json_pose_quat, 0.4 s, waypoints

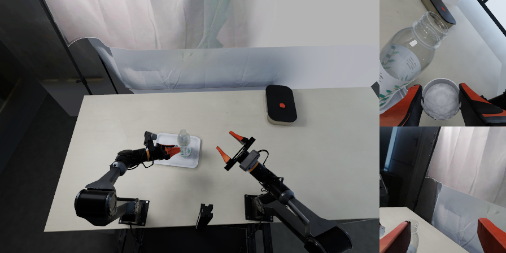R 199 -119 304, 68 71 19, 65 -70 30, 74. L 224 92 197, 34 -87 -35, -56 -49 67, 38. Camera -154 34 1020, 51 -1 -86, -3 -100 0
{"right": {"position": [0.199, -0.119, 0.304], "rotation": [0.190, -0.539, -0.341, -0.747], "gripper": 0.074}, "left": {"position": [0.224, 0.092, 0.197], "rotation": [0.479, 0.804, -0.164, 0.311], "gripper": 0.038}}

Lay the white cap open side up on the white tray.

{"right": {"position": [0.209, -0.172, 0.305], "rotation": [0.104, -0.579, -0.263, -0.765], "gripper": 0.075}, "left": {"position": [0.278, 0.134, 0.099], "rotation": [0.256, 0.851, -0.300, 0.348], "gripper": 0.000}}
